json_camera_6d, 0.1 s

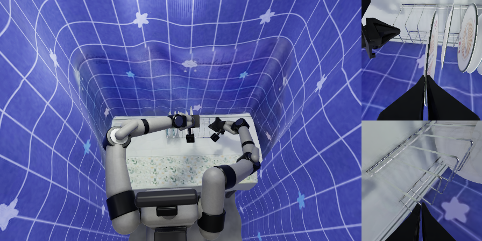R 189 38 1340, -60 6 80, -65 -61 -45, 2. L 64 9 1167, 19 3 98, -98 4 19, 3. Camera 1270, 0 -52 -85
{"right": {"position": [0.189, 0.038, 1.340], "rotation": [-0.463, 0.789, -0.403, -0.653, -0.611, -0.447], "gripper": 0.002}, "left": {"position": [0.064, 0.009, 1.167], "rotation": [0.038, 0.999, -0.033, -0.980, 0.044, 0.192], "gripper": 0.003}}

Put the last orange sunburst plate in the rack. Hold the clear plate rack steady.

{"right": {"position": [0.189, 0.038, 1.340], "rotation": [-0.464, 0.788, -0.404, -0.653, -0.612, -0.445], "gripper": 0.000}, "left": {"position": [0.063, 0.010, 1.178], "rotation": [0.036, 0.999, -0.024, -0.980, 0.040, 0.193], "gripper": 0.000}}
